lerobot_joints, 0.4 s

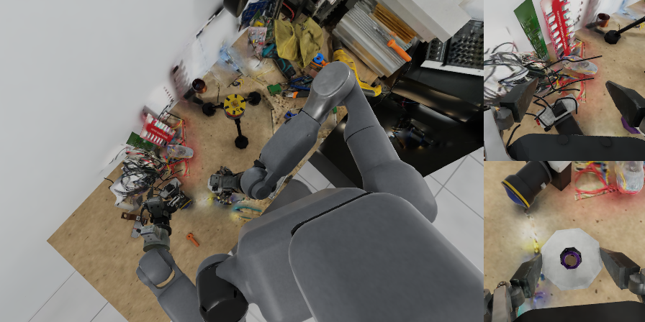R joints 13 80 -87 117 105 -22 53, 238 178 69, 21 46 -86, 92 -40 2, 76. L joints 114 -74 -71 -135 -21 31 36, 298 342 177, 79 -20 -58, -24 -97 1, 88. Camera 172 95 1094, 11 -5 -99, -39 -92 0
{"right_j1.pos": 13.0, "right_j2.pos": 79.9, "right_j3.pos": -86.9, "right_j4.pos": 116.8, "right_j5.pos": 105.3, "right_j6.pos": -22.1, "right_j7.pos": 53.1, "right_grip.pos": 86, "left_j1.pos": 113.6, "left_j2.pos": -74.1, "left_j3.pos": -71.0, "left_j4.pos": -135.0, "left_j5.pos": -20.7, "left_j6.pos": 30.8, "left_j7.pos": 36.1, "left_grip.pos": 100}

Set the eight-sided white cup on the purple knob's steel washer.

{"right_j1.pos": 11.0, "right_j2.pos": 79.5, "right_j3.pos": -87.0, "right_j4.pos": 115.8, "right_j5.pos": 103.5, "right_j6.pos": -22.8, "right_j7.pos": 52.7, "right_grip.pos": 39, "left_j1.pos": 113.6, "left_j2.pos": -74.1, "left_j3.pos": -71.0, "left_j4.pos": -135.0, "left_j5.pos": -20.7, "left_j6.pos": 30.8, "left_j7.pos": 36.1, "left_grip.pos": 100}
